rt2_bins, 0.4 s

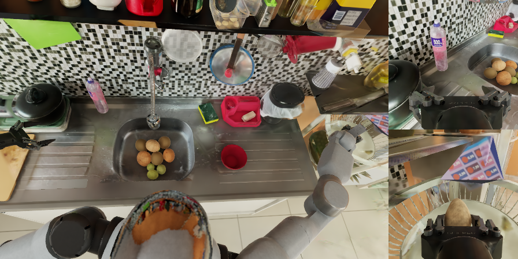R 749 -795 205, 62 -64 -46, -72 -69 0, 54. L 304 578 280, 71 -41 -57, -50 -86 -1, 102. Camera -2 -3 1113, 50 2 -87, 23 -97 11

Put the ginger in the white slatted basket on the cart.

0 128 128 128 129 127 128 88 128 128 128 128 128 128 0
